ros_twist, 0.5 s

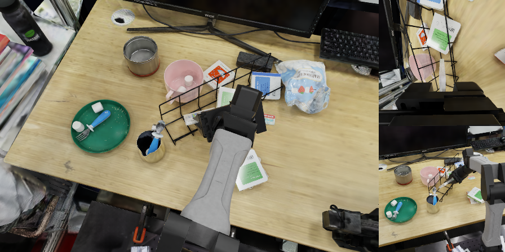R 452 53 114, 50 37 -78, -66 -42 -62, 11. Camera 151 -7 753, 40 11 -91, 26 -97 0

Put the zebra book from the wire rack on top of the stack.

twist: {linear: {x: -0.003, y: -0.001, z: 0.007}, angular: {x: 0.00, y: 0.01, z: -0.01}}
gripper: {position: 0.007}
